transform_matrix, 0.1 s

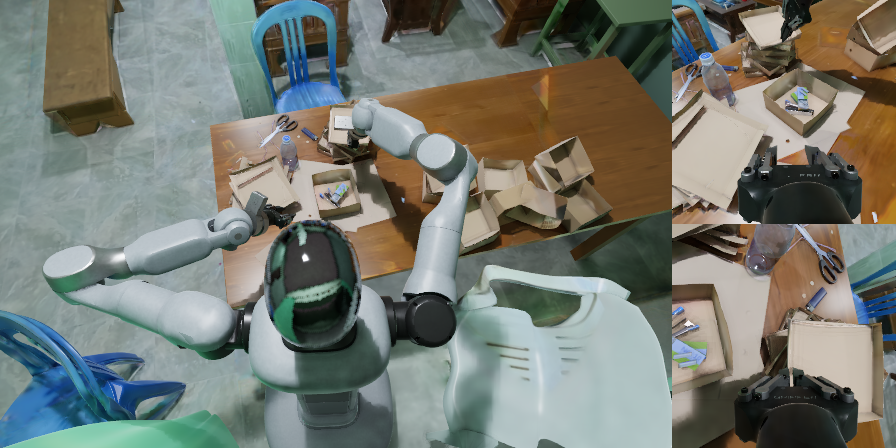R 736 -112 142, 42 14 -89, 91 -6 42, 6. L 430 101 176, 55 -40 -74, -59 -81 0, 41. Camera -172 -22 1254, 46 -2 -89, -4 -100 0
right matrix: -0.001 0.905 0.425 0.736 0.988 -0.065 0.139 -0.112 0.154 0.420 -0.894 0.142; gripper: 0.006
left matrix: 0.596 -0.589 0.546 0.430 -0.435 -0.808 -0.397 0.101 0.675 -0.001 -0.738 0.176; gripper: 0.041

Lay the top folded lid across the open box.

right matrix: -0.005 0.904 0.427 0.736 0.989 -0.060 0.139 -0.110 0.151 0.423 -0.893 0.142; gripper: 0.002
left matrix: 0.595 -0.589 0.546 0.430 -0.435 -0.808 -0.398 0.101 0.676 -0.001 -0.737 0.177; gripper: 0.042
